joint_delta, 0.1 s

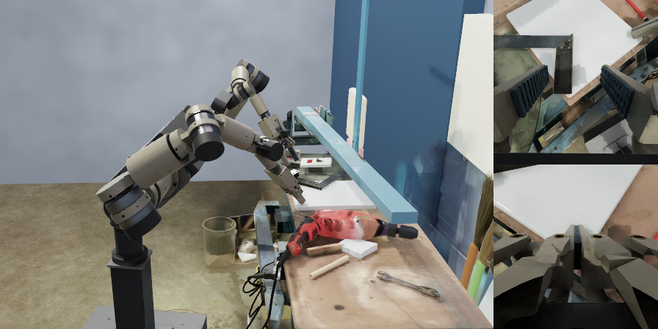R joints 79 92 128 75 -36 20 1, 653 -46 34, 47 45 -76, 69 -72 0, 0. L joints -101 78 14 -108 -107 58 -68, 610 137 106, 54 -29 -79, -48 -88 0, 57. Base. Camera 693 -1761 782, -12 93 -34, 99 13 0

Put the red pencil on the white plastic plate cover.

L498498497499498502499501 B500500500
